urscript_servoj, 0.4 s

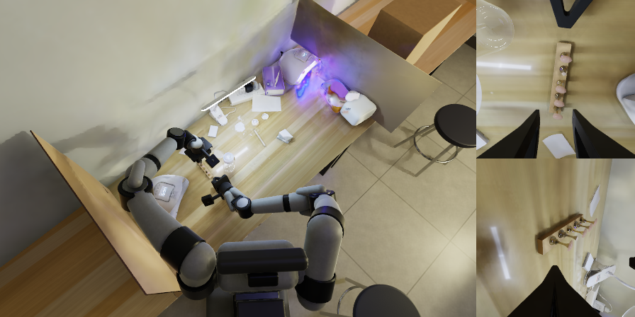R joints -37 18 -92 -99 -36 50 -4, 391 134 43, 68 48 -55, 45 32 83, 0. L joints -72 39 -83 -71 -8 -25 -61, 462 185 102, -8 -8 -99, -68 73 -1, 29. Camera -39 50 1174, 42 -2 -91, -4 -100 0
servoj([-0.6492, 0.3056, -1.6043, -1.7298, -0.6370, 0.8718, -0.0701]) # right
rq_move(255) # right
servoj([-1.2522, 0.6809, -1.4436, -1.2343, -0.1476, -0.4294, -1.0733]) # left
rq_move(173) # left

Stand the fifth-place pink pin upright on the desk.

servoj([-0.6462, 0.2999, -1.6022, -1.7276, -0.6319, 0.8709, -0.0755]) # right
servoj([-1.2550, 0.6881, -1.4501, -1.2401, -0.1445, -0.4281, -1.0767]) # left
rq_move(175) # left
